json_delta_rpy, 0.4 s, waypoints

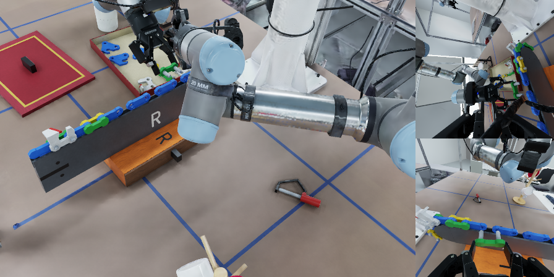R 414 -78 200, 2 76 -65, 99 8 13, 64. L 434 -14 352, -32 -85 -42, 14 39 -91, 19. Camera 936 621 904, -47 -46 -75, -75 66 7

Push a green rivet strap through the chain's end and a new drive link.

{"right": {"position": {"x": 0.4, "y": 1.4, "z": -6.1}, "rotation": {"roll": -0.5, "pitch": 5.2, "yaw": -3.4}, "grip": 0.27}, "left": {"position": {"x": 0.0, "y": 0.2, "z": 0.0}, "rotation": {"roll": -0.1, "pitch": 0.0, "yaw": 0.0}}}
